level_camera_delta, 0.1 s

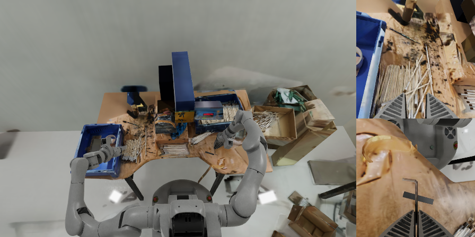R 272 1367 671, -33 94 -5, -94 -33 3, 3. L -384 1250 617, 23 76 60, 95 -30 2, 28. Camera 1445, 0 83 56, 100 0 0

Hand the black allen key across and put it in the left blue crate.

R484497498498504505497 L536500494499501495499
